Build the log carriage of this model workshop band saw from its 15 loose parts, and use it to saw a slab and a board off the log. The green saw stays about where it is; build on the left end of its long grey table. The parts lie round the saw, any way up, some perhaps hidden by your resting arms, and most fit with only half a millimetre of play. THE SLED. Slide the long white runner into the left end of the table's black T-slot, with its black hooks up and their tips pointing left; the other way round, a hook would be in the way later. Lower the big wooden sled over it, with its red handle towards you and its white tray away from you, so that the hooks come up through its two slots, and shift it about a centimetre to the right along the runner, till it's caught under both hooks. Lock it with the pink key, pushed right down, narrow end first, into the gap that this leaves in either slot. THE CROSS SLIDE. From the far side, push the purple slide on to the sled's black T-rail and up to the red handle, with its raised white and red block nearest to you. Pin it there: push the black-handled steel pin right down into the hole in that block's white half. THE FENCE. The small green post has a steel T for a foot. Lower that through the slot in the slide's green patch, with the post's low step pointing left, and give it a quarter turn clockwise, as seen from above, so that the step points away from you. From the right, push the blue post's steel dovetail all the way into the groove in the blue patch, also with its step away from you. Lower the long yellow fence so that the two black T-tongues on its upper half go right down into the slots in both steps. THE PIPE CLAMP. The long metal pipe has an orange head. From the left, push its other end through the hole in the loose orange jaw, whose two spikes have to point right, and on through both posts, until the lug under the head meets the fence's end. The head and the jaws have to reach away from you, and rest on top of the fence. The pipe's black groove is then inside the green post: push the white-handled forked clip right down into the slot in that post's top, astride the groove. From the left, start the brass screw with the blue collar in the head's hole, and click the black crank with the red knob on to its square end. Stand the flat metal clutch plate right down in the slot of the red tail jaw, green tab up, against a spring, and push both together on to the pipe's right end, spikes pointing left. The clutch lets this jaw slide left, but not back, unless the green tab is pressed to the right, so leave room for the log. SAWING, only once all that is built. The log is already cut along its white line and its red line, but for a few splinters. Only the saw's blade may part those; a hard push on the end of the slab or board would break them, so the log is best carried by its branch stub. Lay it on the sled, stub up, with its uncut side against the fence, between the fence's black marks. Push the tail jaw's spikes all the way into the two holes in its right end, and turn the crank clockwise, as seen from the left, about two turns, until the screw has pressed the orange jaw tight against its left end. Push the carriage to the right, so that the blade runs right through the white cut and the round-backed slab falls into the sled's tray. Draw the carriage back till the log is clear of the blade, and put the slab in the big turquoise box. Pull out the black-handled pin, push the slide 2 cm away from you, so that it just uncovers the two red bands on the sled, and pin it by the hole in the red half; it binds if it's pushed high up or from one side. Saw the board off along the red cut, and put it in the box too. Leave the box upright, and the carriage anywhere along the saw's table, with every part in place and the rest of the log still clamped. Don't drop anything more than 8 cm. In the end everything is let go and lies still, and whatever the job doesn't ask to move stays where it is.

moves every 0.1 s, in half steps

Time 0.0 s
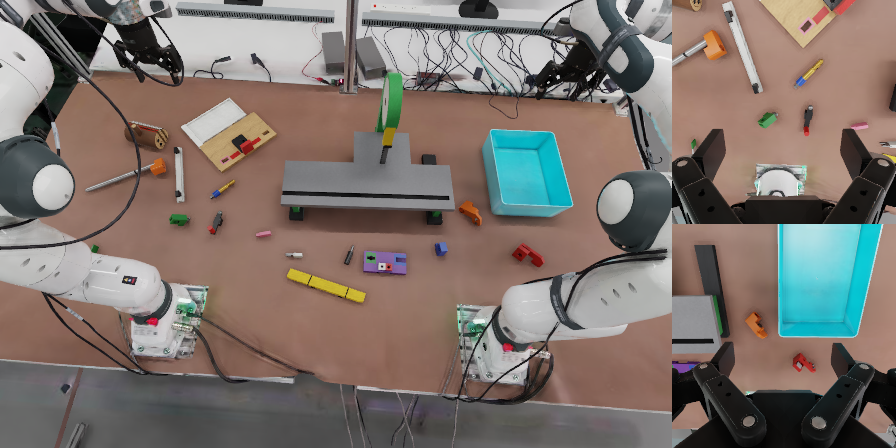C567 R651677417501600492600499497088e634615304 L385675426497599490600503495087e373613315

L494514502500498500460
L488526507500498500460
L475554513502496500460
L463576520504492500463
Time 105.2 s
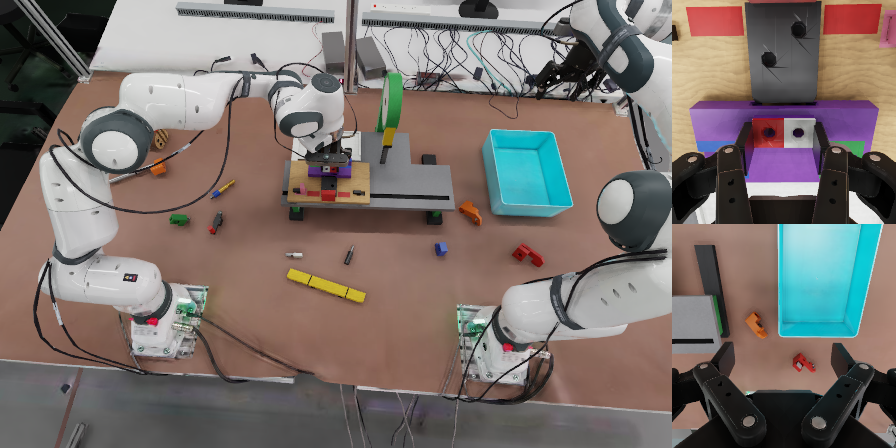C567 R651677417501600492600499497088e634615304 L500740403501600499400501505046e393640355

L495502482
L495502482
L495502482
L495502482
L495502482
L495502482
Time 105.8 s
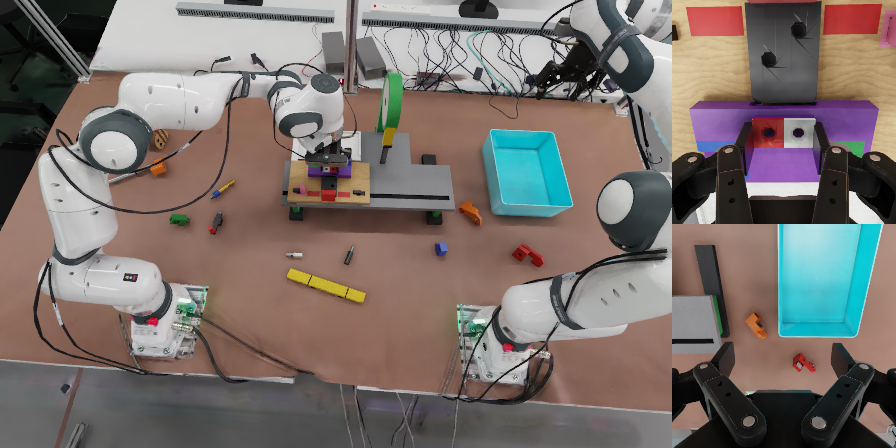C567 R651677417501600492600499497088e634615304 L499740403501600500400501504046e392640355

L497502482
L497502482
L497502482
L497504482
L497504482
L495508488
L494510494498500500490
L498510494
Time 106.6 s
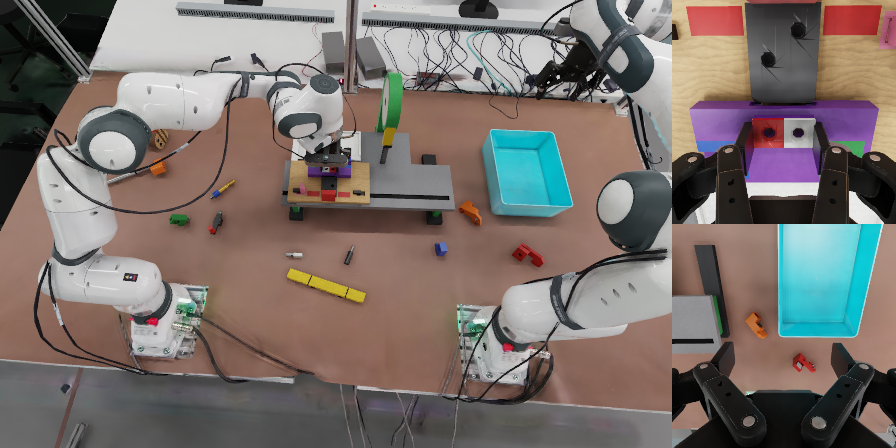C567 R651677417501600492600499497088e634615304 L499740403502600500400502504046e392639355

L502510494
L506506494
L508502494
L506500494
L504496494
L500496494498500504490
L496496494
L494500494
L492504494
L496504494
L500504494
L500504490
L499504484
L499504480
L499504474
L499504474
L499504474
L499504476
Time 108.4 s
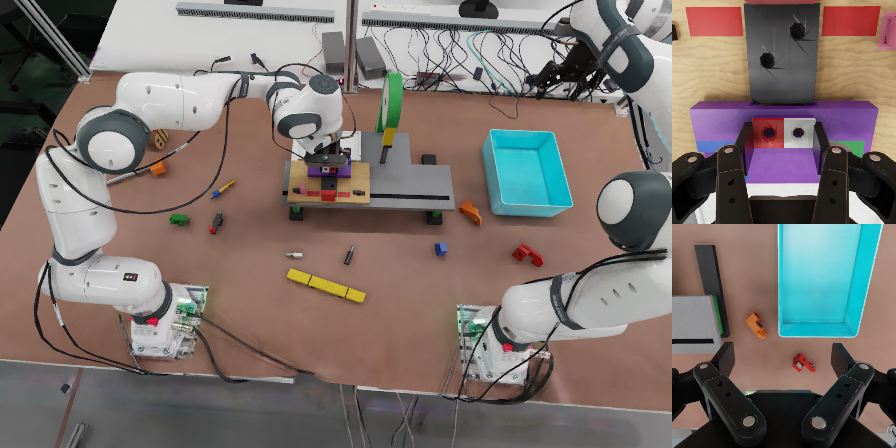C567 R651677417501600492600499497088e634615304 L499740403501600500400501504046e392639355

L499504476
L499506476
L499506476
L499506476
L499506476
L499506476
L499506476
L499506476
L499506476
L499506476
L499506482
L499506488
L500506494
L500504500
L500504506
L501504512
L501504512
L501502514
L503500516
L503496518
L505494520
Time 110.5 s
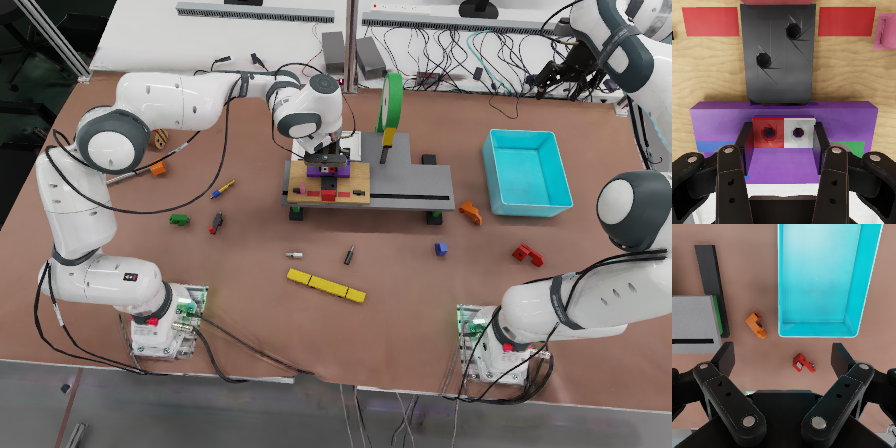C567 R651677417501600492600499497088e634615304 L498739403500600500400501503046e392639355

L507494520
L509496520
L509496520
L509496520
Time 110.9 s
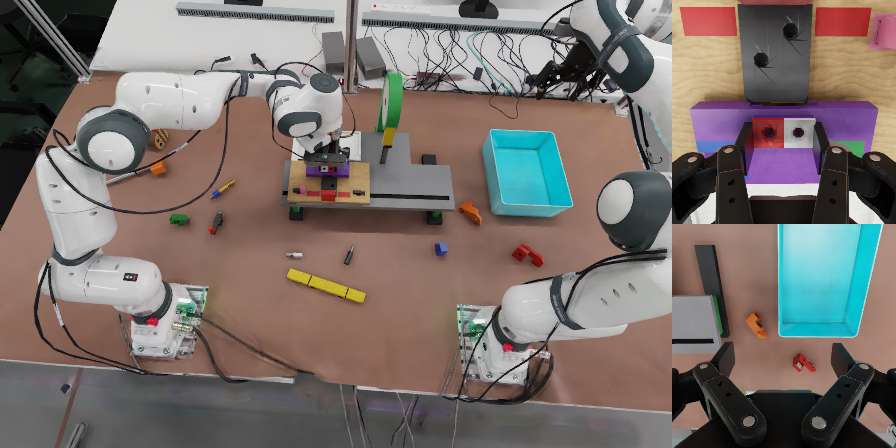C567 R651677417501600492600499497088e634615304 L498739403500600500400500503046e392639355

L511498519
L511500517
L511500517
L511502517
L511502517
L511502517
L511502517
L511502517
L511502517
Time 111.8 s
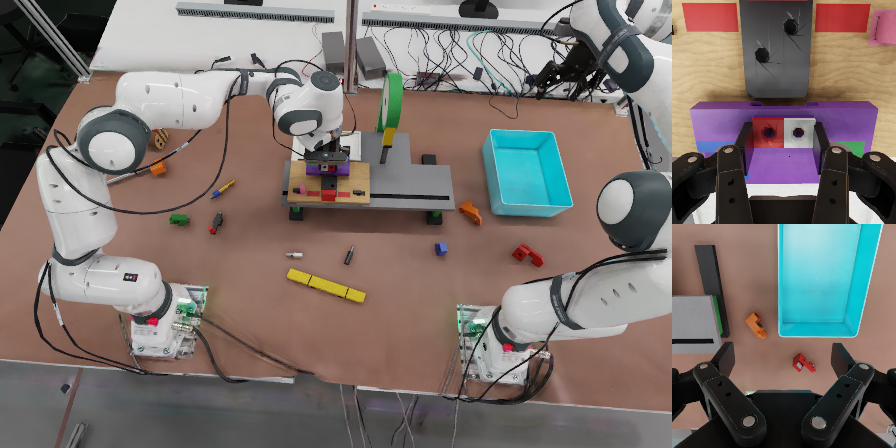C567 R651677417501600492600499497088e634615304 L498738404499600500400499503046e392639355

L511506513
L508508508
L506508504
L504508504
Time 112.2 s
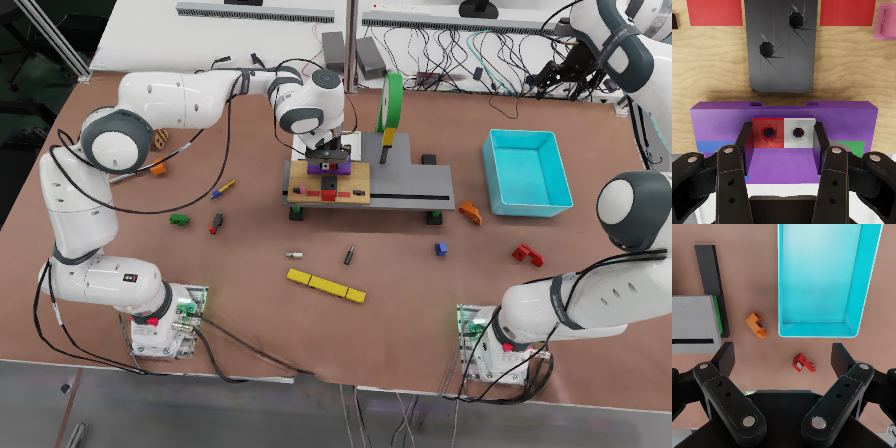C567 R651677417501600492600499497088e634615304 L499738405500600499400500503046e393640355

L502506504
L502504506
L502504506
L502504506
L502506504
L502506504
L502506504
L502504504
L502504504
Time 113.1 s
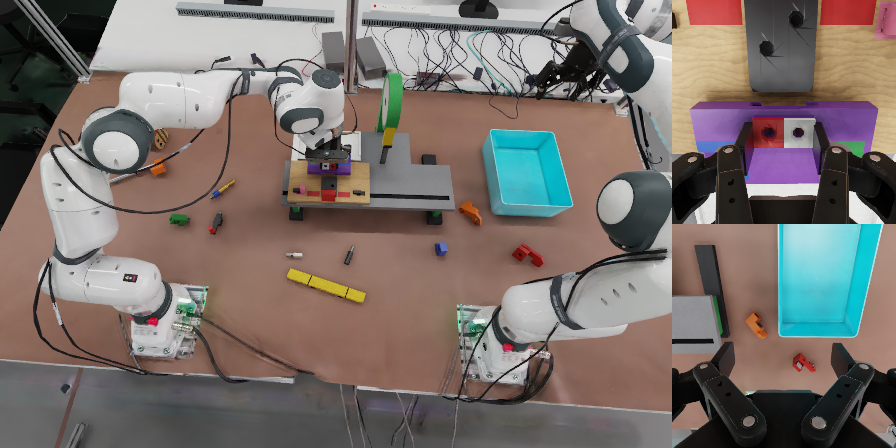C567 R651677417501600492600499497088e634615304 L499738405500600499400500503046e393641355

L502502504
hold
hold
hold
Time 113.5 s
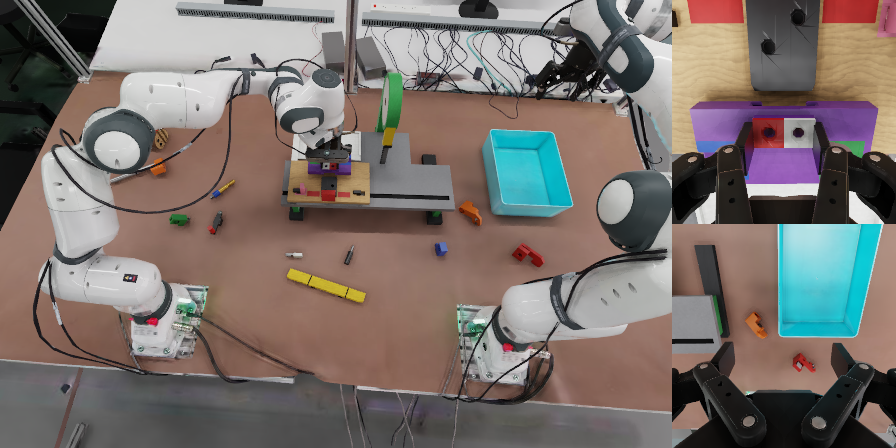C567 R651677417501600492600499497088e634615304 L499739405500600499400500504046e393641356

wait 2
L498504496
L498506492498500500490
L498506494
L498506494
L498504494
L498502496
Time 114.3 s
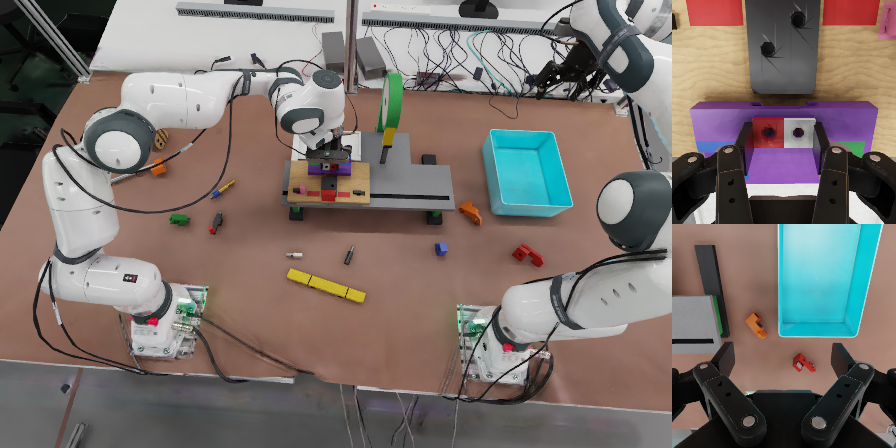C567 R651677417501600492600499497088e634615304 L499739405500600498400500504046e393641356

L498500496
L498500496
L498500496
L498500496
L498500496
L498500496
L498500496
L498500496
L498500496
L498506496
L498510496
L498510494
L498506496
L500504492
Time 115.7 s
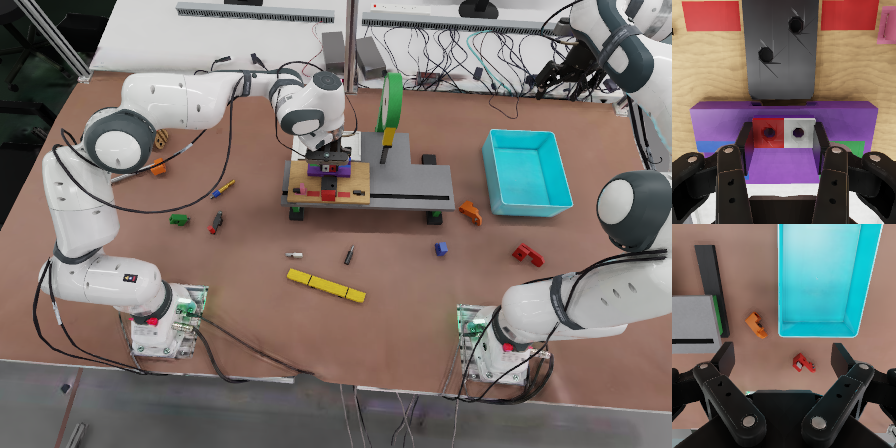C567 R651677417501600492600499497088e634615304 L499740404499600498400499504046e393641356

L500502490
L499500486
L501498484
L499498482
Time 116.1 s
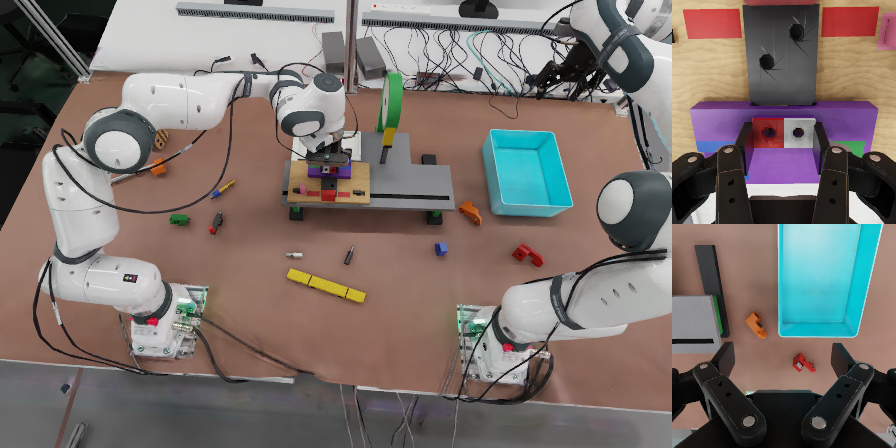C567 R651677417501600492600499497088e634615304 L499741403499600497400499505046e393641356

L497498480
L495496482
L495496484
L493496488
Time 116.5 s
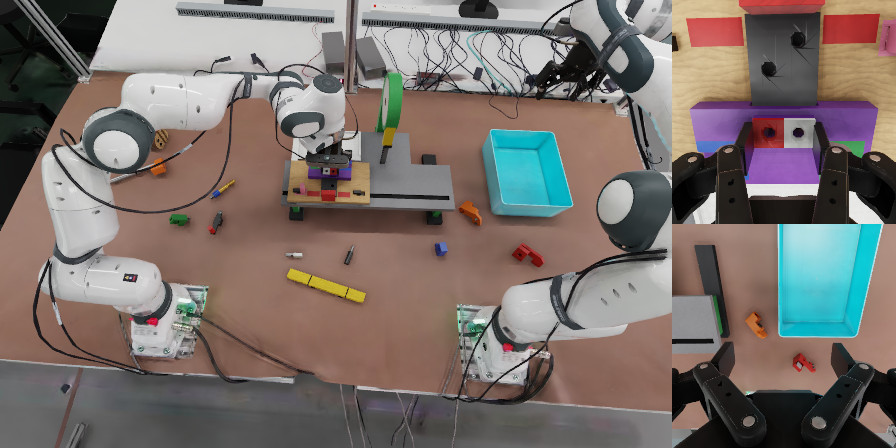C567 R651677417501600492600499497088e634615304 L500741402500600497400500506046e393641356

L494496490
L494496492
L494496492
L494496492
L494496492
L494496492
L494496492
L494496492
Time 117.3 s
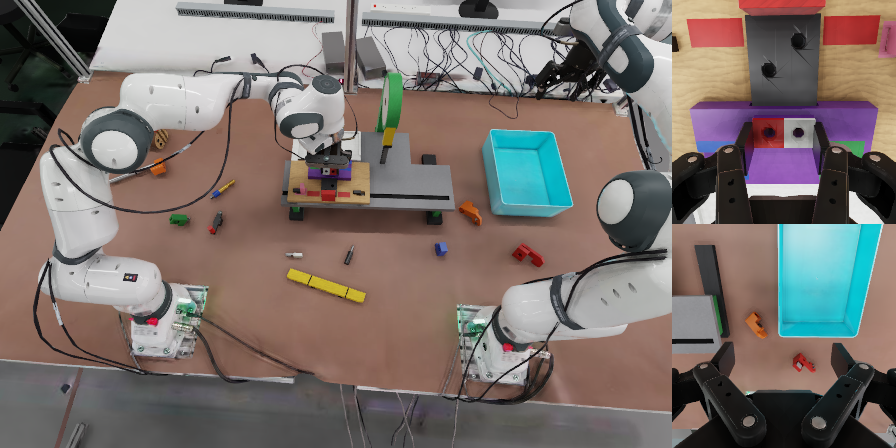C567 R651677417501600492600499497088e634615304 L499741401500600498400501505046e393640356

L496498492
L496498492
L496498492
L496498492
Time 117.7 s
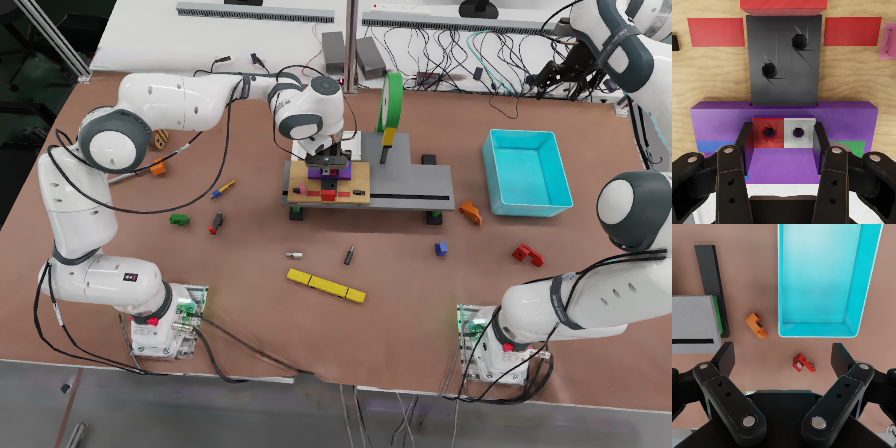C567 R651677417501600492600499497088e634615304 L499740401501600498400501504046e392640355

L496498494
L496498494
L496498494
L498498494
L498498496
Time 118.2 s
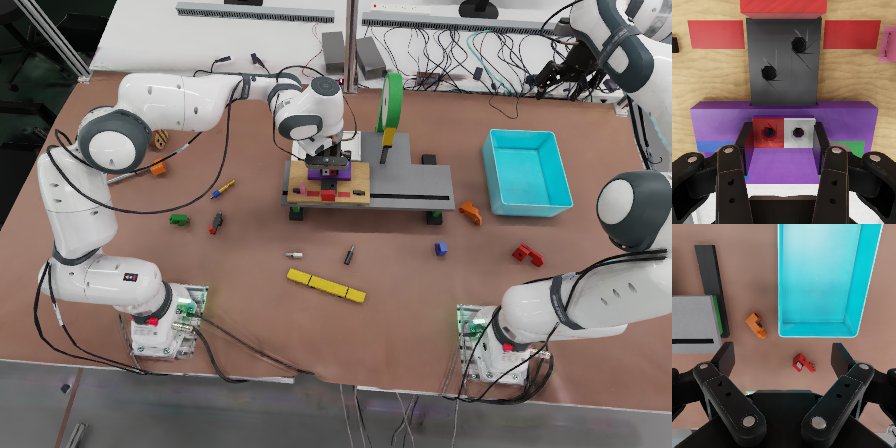C567 R651677417501600492600499497088e634615304 L499741401501600498400501503046e392640355

L498498498
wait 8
L498498494
L498498492
L499496488
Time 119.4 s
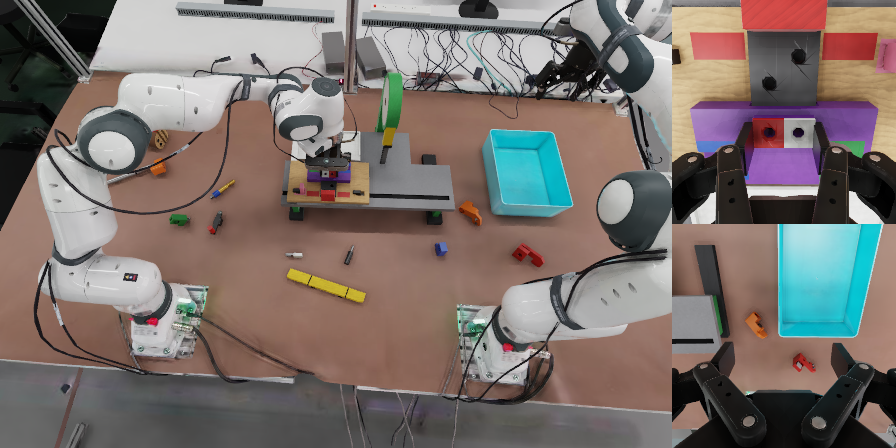C567 R651677417501600492600499497088e634615304 L499741399500600496400500503046e392639355

L499496484
L499496478
L499498472
L500498468
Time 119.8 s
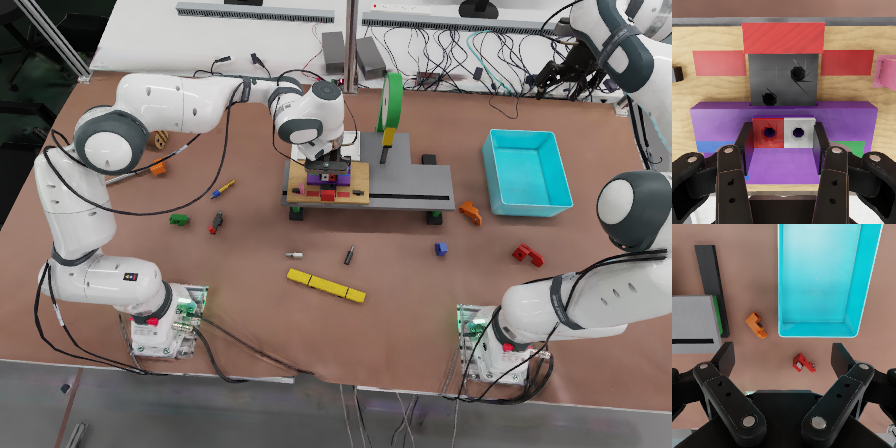C567 R651677417501600492600499497088e634615304 L499741395499600496400499504046e392638354

L500498466
L500498466
L500498468
L501498476
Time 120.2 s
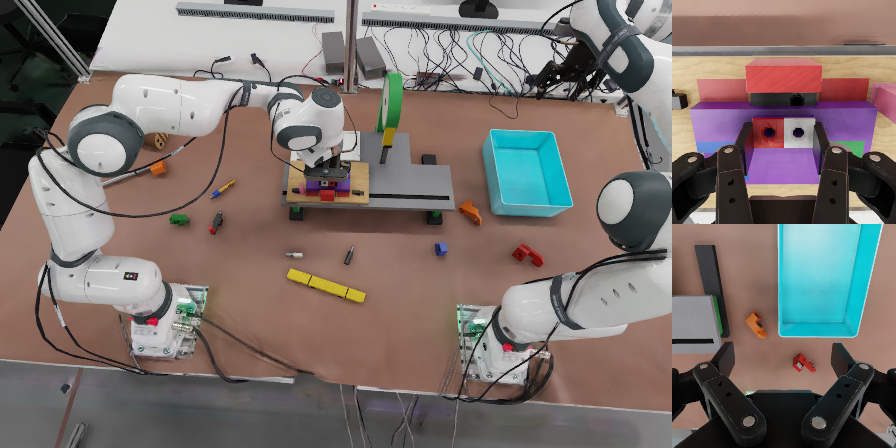C567 R651677417501600492600499497088e634615304 L498741390499600496400499504046e391636352

L503498480
L503496484
L503498484
L505496484
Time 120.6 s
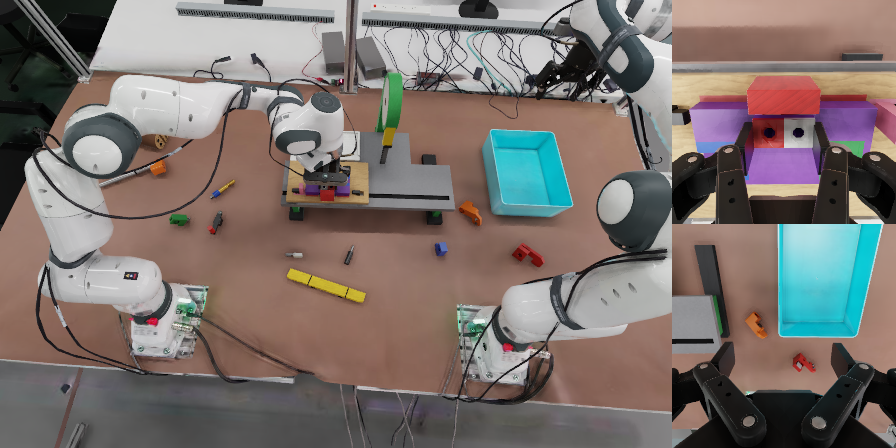C567 R651677417501600492600499497088e634615304 L498741386499600496400499504046e391634350

L505496484
L505496488
L505498490
L505498490
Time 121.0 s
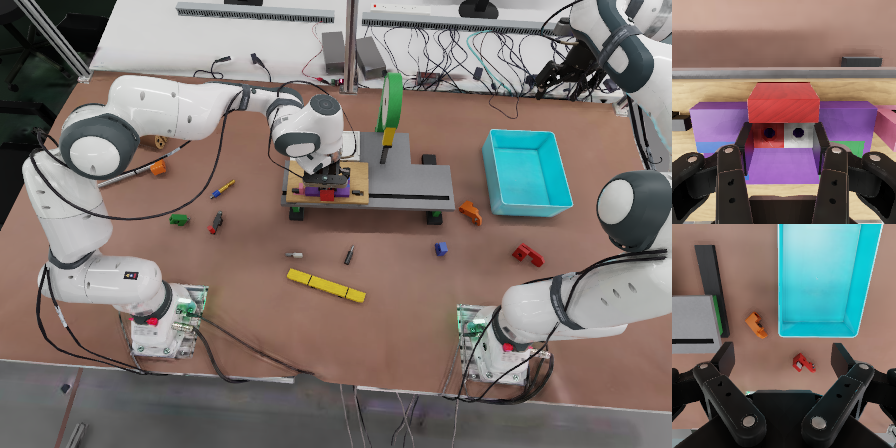C567 R651677417501600492600499497088e634615304 L498741385499600497400499504046e390634350

L505498490
L505498490
L505498490
L505498490
L505498490
L505498490
L505498490
L505498490
L505498490
L505498490
L505498490
L505498490
L502496494502500500514
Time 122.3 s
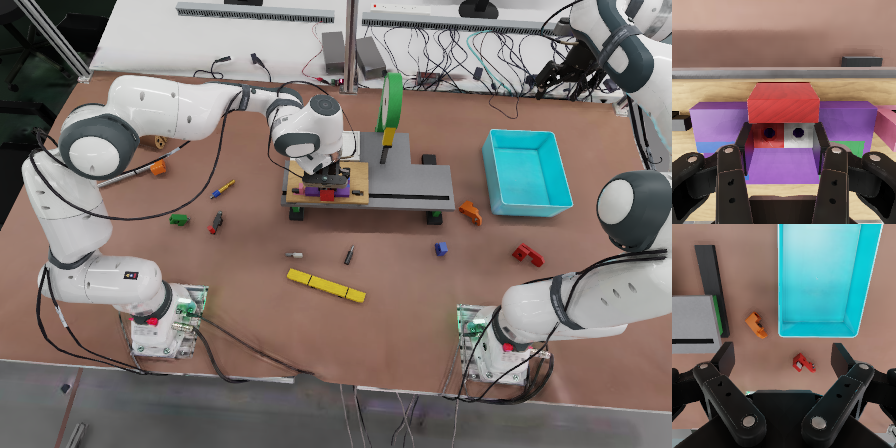C567 R651677417501600492600499497088e634615304 L498741385499600497400499504046e390633349

L498496500500500500512
L498496500500500500512
L500494502500500500507
L504490510
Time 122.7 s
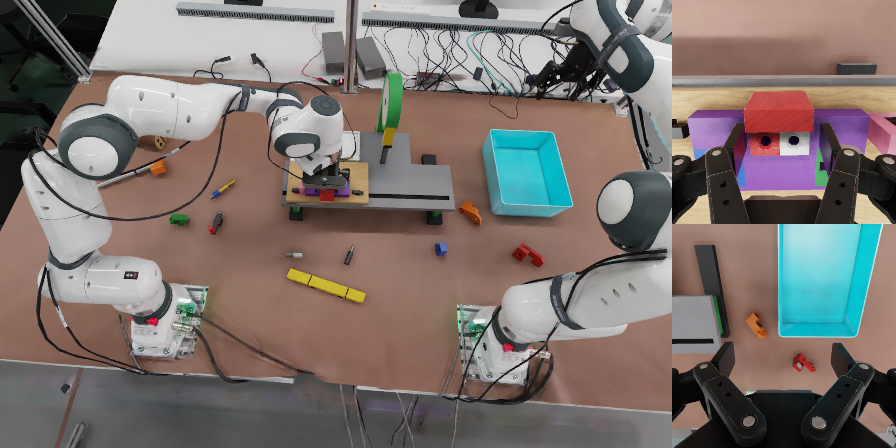C567 R651677417501600492600499497088e634615304 L497740383498600495400498504059e390633349

L507486514
L507480516
L507474518
L509474520504500496500
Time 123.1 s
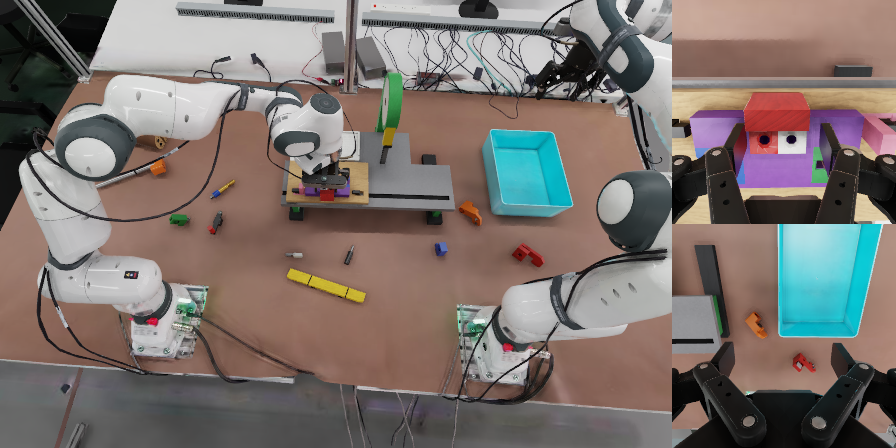C567 R651677417501600492600499497088e634615304 L496738383497600495400498503059e390632348

L509474522504502496500
L511480521504502496500
L511486519504502496500
L511492519504502496500
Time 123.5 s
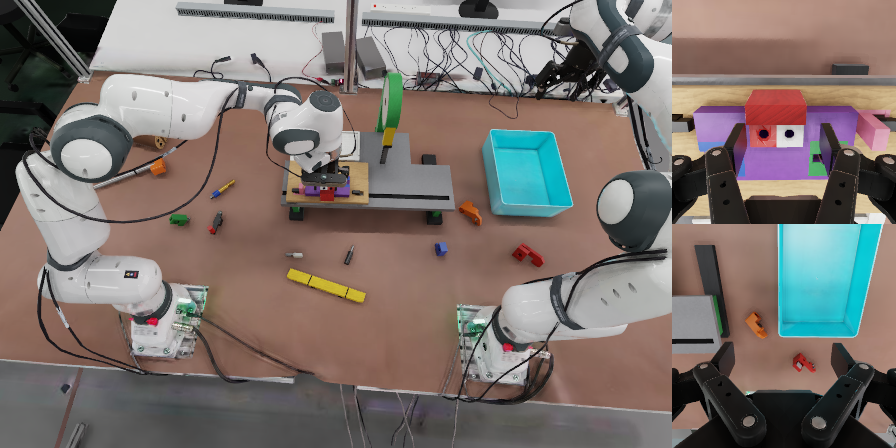C567 R651677417501600492600499497088e634615304 L496736383497600496400497503059e389631347

L511494519
L511494519
L511494519
L511494519
L511494519
L511496517
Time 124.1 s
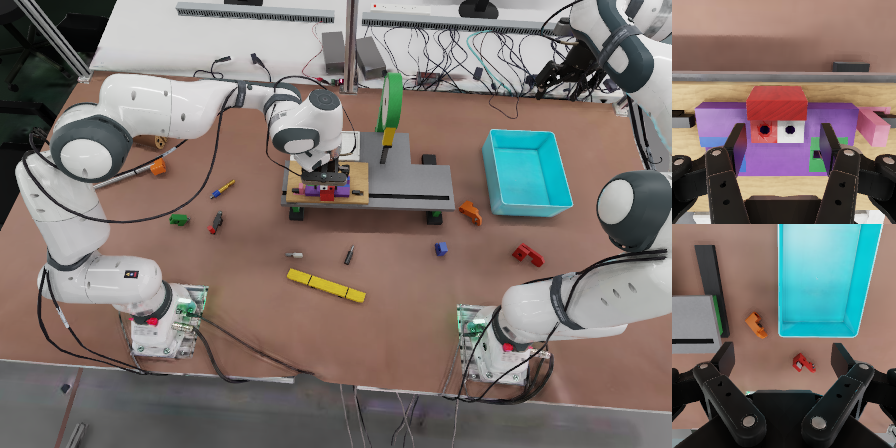C567 R651677417501600492600499497088e634615304 L497735384498600496400498502059e389631347

L511498513
L508502510
L504504508
L504506506
L502506506
L502506506
L502506506
L502506506
L502506506
L502506506
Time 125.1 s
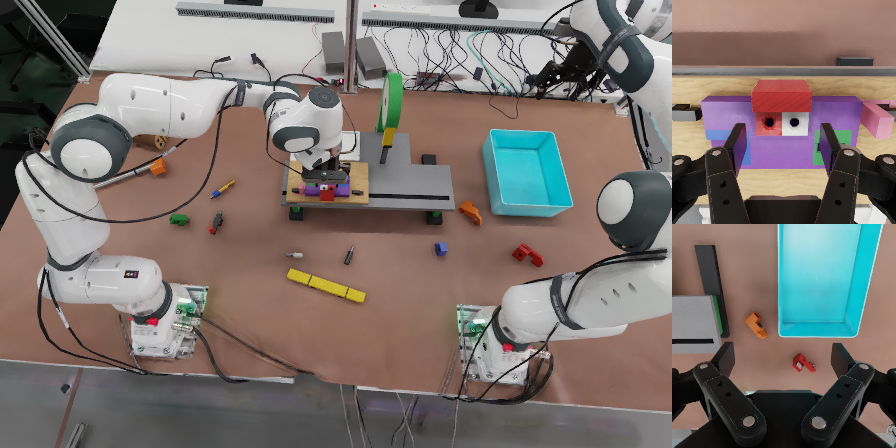C567 R651677417501600492600499497088e634615304 L497735385499600497400499503059e389631347

L502506504
L502506502
L504506500
L504506498
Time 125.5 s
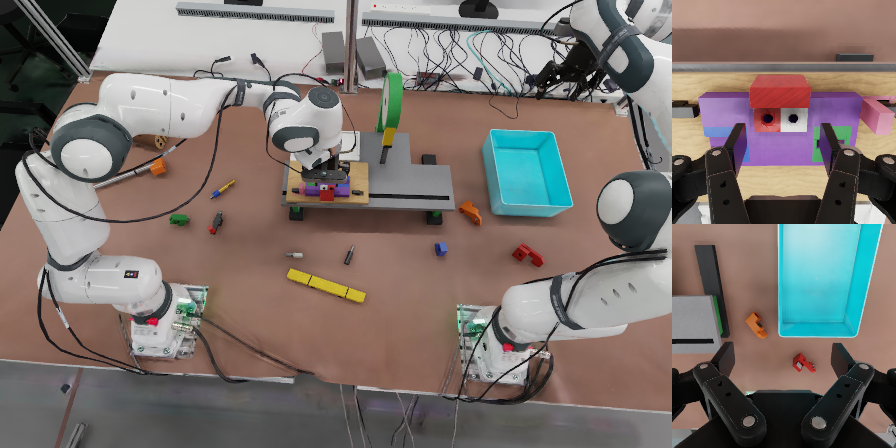C567 R651677417501600492600499497088e634615304 L497735386499600498400499503059e389631347

L504504498
L504504496
L504490496
L506476496
L506456492500502498479
L505438486502504498479
L503436474502506500479
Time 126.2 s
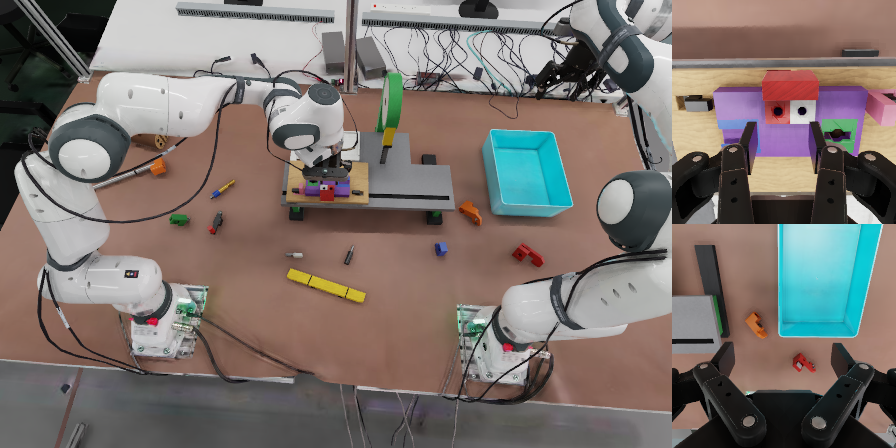C567 R651677417501600492600499497088e634615304 L499731386501600499400501505040e389631347

L496440464504506502495
L496454450504506502500
L497470440504506502500
L496496424504506504500
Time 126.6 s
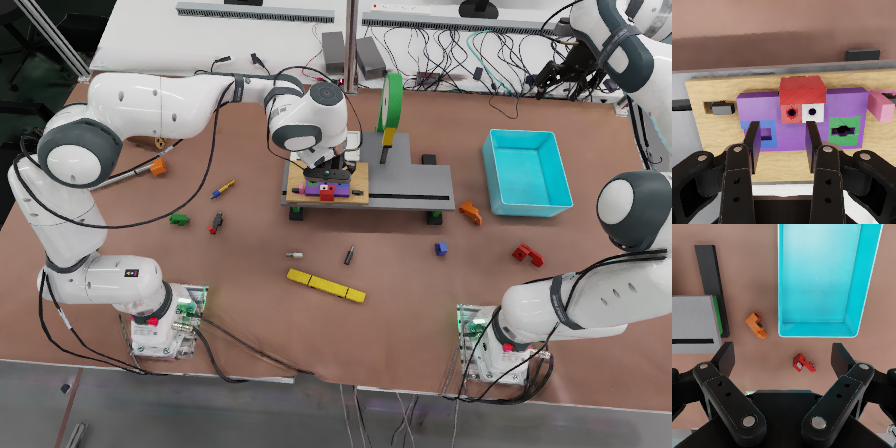C567 R651677417501600492600499497088e634615304 L502724381503600502401502510037e389628343

L498516414506506502500
L505544398508508500500
L510562385512508499500
L512584375518510499500
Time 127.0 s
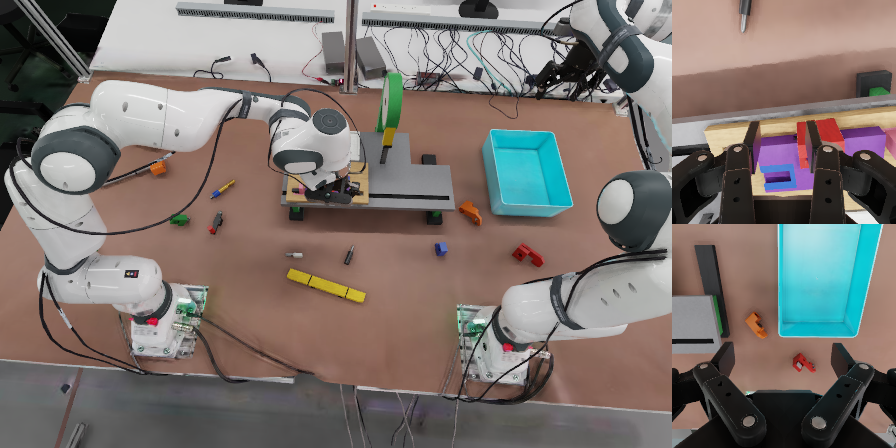C567 R651677417501600492600499497088e634615304 L506731367504600504402503518037e390626340

L516594371522512499500
L516600377522512499500
L514602387522510499500
L515596403520510499500
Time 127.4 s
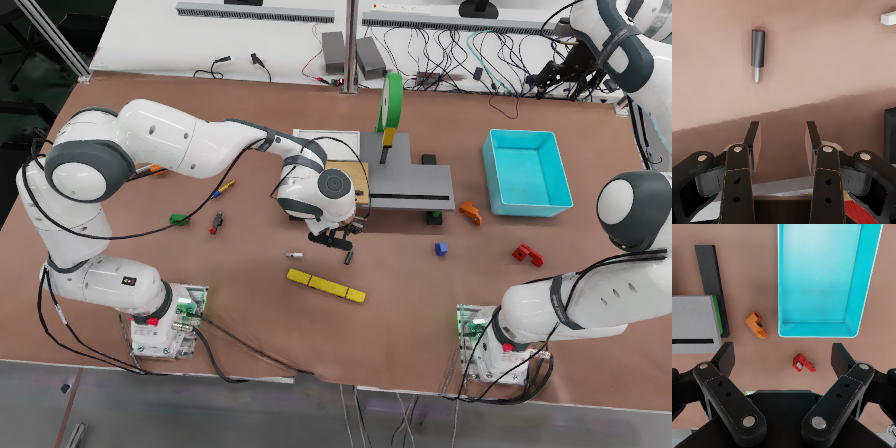C567 R651677417501600492600499497088e634615304 L509746348506599514404502528037e398627337

L518594413518508499500
L518590429514508497500
L521592437510506498500
L518590453506504498500
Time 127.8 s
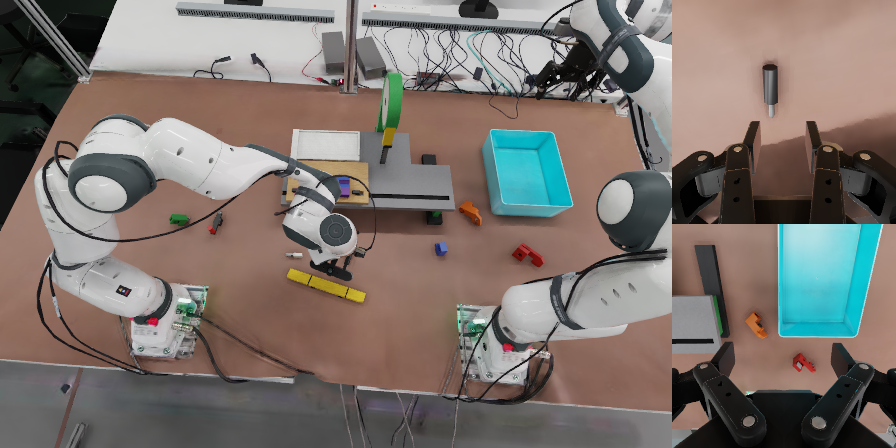C567 R651677417501600492600499497088e634615304 L512758338508597524407499535037e406630335

L514590465502502498500
L513578479
L516566491
L516550497496494498500
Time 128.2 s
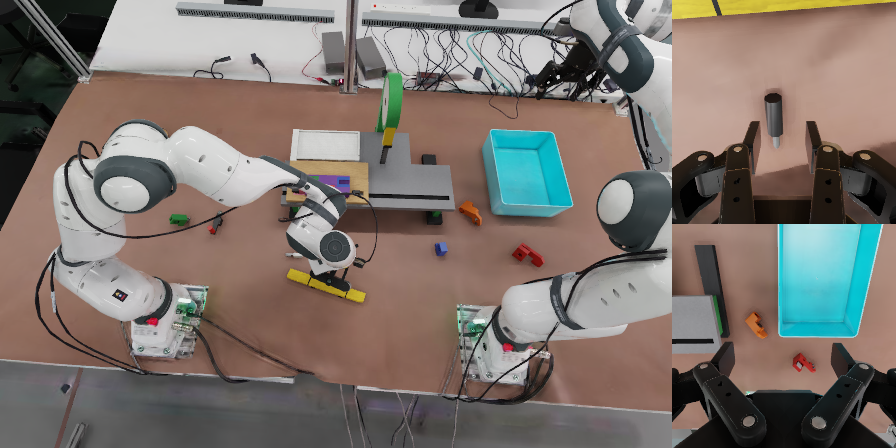C567 R651677417501600492600499497088e634615304 L512768335508596525408498538037e412634337

L516538499496494498500
L516526495498494498500
L514516491498494496500
L511512489498492496500
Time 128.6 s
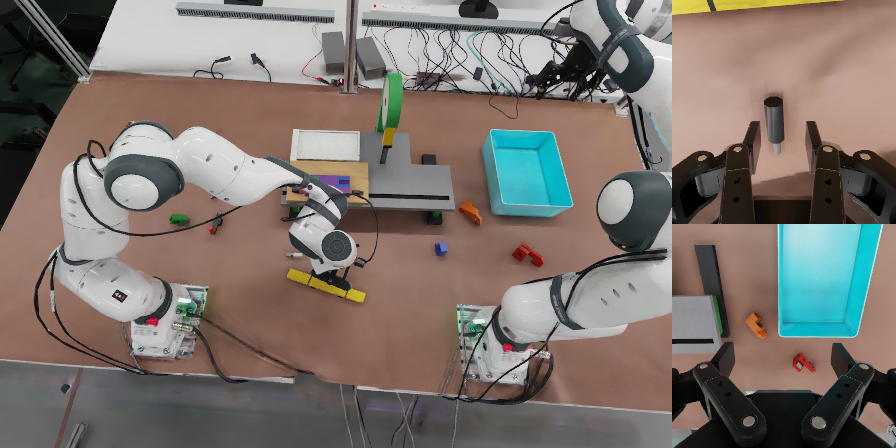C567 R651677417501600492600499497088e634615304 L513771336508596525408498539037e413637338

L509508490498492496500
L509508490498492498500
L510508492498494498500
L507510490498494498500
L507510490498494498500
L507510490498494498500
L507510490498494498500
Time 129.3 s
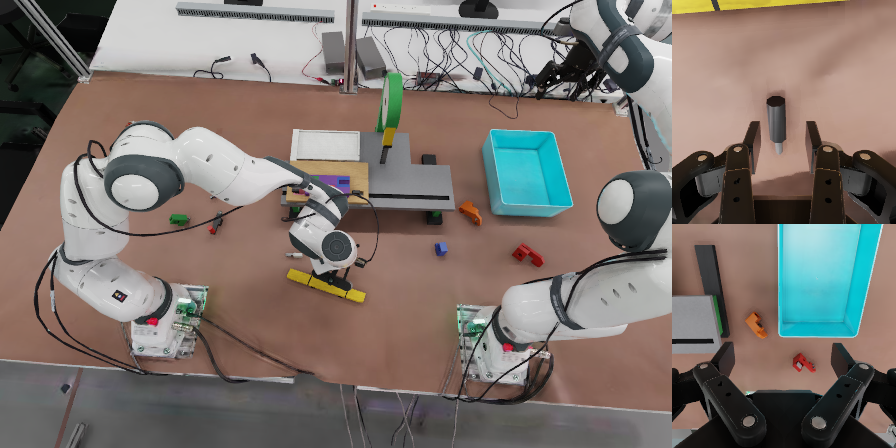C567 R651677417501600492600499497088e634615304 L513771336509596525408498538037e413637338

L508510492498494498500
L506510492498494498500
L506508494
L504506496
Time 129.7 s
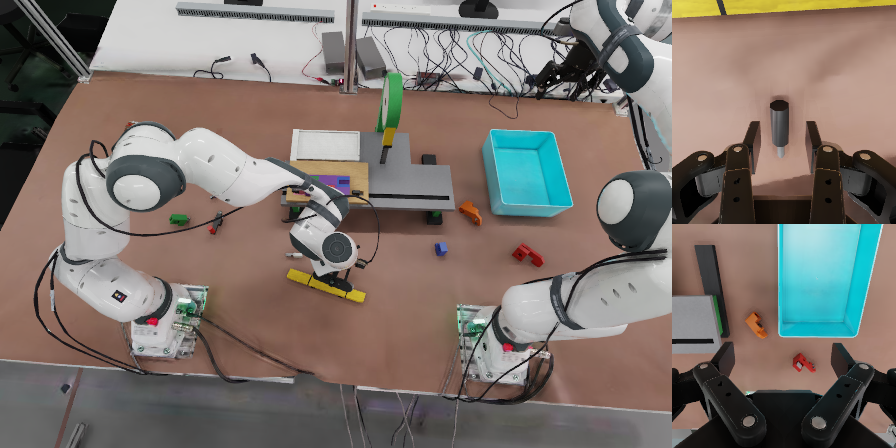C567 R651677417501600492600499497088e634615304 L514771335509596525407499537037e414637338

L504504498
L504504498
L504504498
L502504498
L502504498
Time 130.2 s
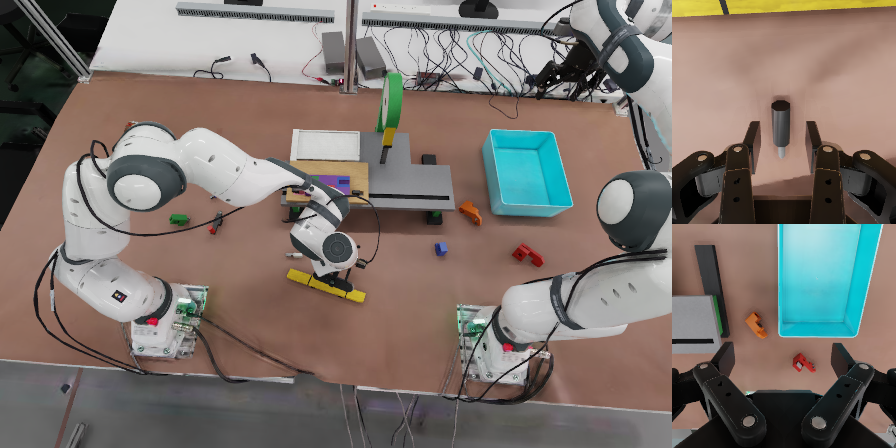C567 R651677417501600492600499497088e634615304 L514772335509597525407499536037e414638338

L502504498
hold
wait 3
L500504500
L502508502
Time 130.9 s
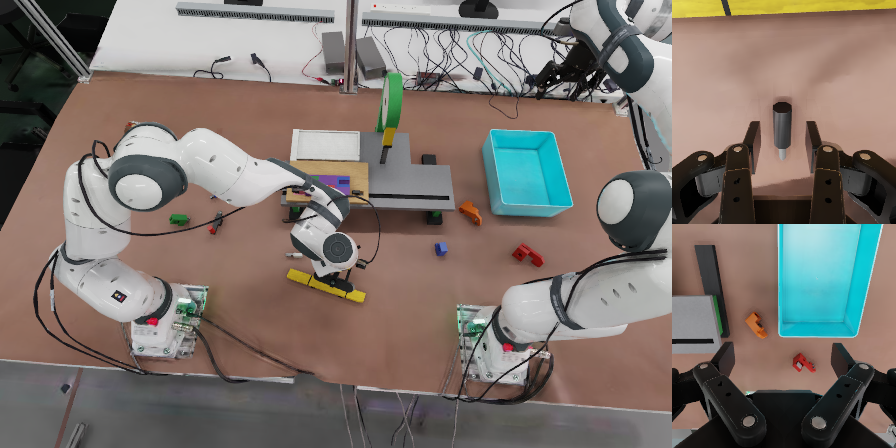C567 R651677417501600492600499497088e634615304 L514772335509597524407500536037e414638339

L502510502
L502512502
L502512502
L502514502
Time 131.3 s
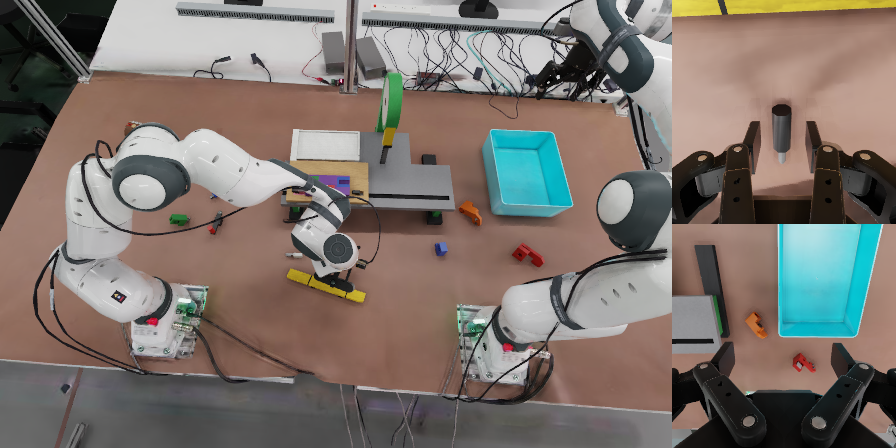C567 R651677417501600492600499497088e634615304 L514774335509597525407499536037e415639339

L502516502
L504518504
L504516502
L504516502
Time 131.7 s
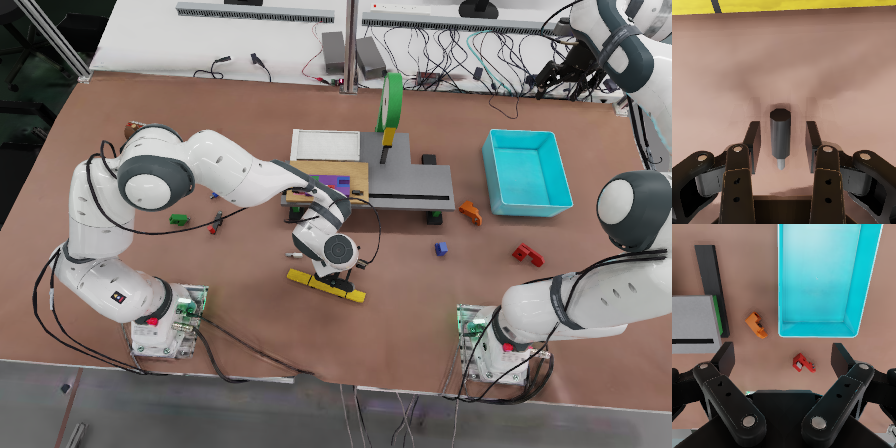C567 R651677417501600492600499497088e634615304 L514776336509596525407499536037e416641340

L504516502
L504514502
L504512502
L504508500
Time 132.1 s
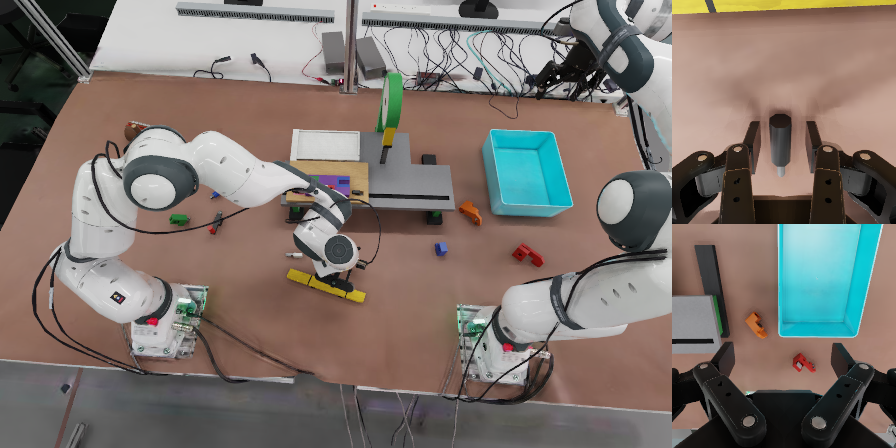C567 R651677417501600492600499497088e634615304 L515779337508597525407499536037e417642341

L504502500
hold
hold
hold
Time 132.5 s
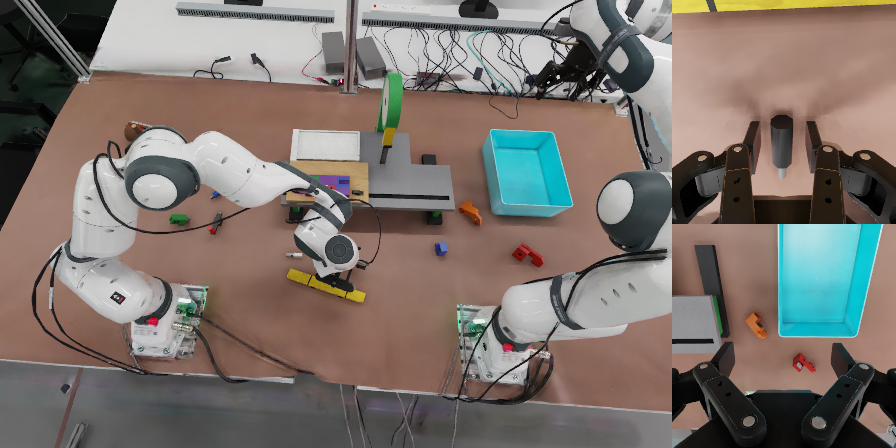C567 R651677417501600492600499497088e634615304 L515779337509597525407499536037e417643341

L500498500500498500463
L500498500500498500463
L500498500500498500464
L500498500500500500480
